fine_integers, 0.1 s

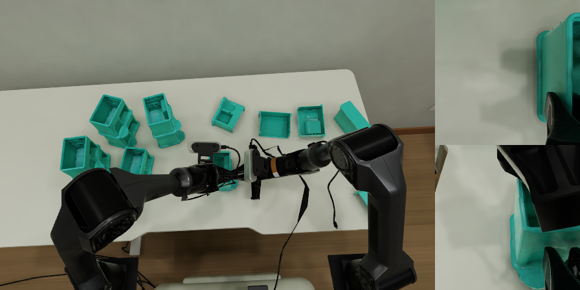R 274 -20 57, 2 85 -53, 100 -2 0, 13. L 276 59 67, 34 1 -94, -2 -100 -2, 10. Camera 25 8 852, 40 3 -91, -1 -100 -4
27443,-2019,5719,-16321,-15905,-8997,1259,27562,5906,6670,-30832,409,-5364,1002

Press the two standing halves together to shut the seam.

27537,-2409,5905,-16220,-15822,-9136,1239,27470,6517,6770,-30986,655,-5449,940
